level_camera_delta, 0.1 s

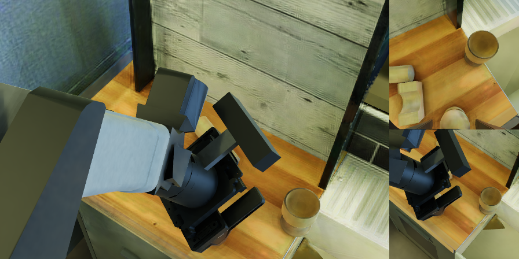R 15 598 319, 51 83 25, 44 0 -90, 63. Camera 633, 0 79 62, 100 0 0

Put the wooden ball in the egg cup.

R500500500500500500463
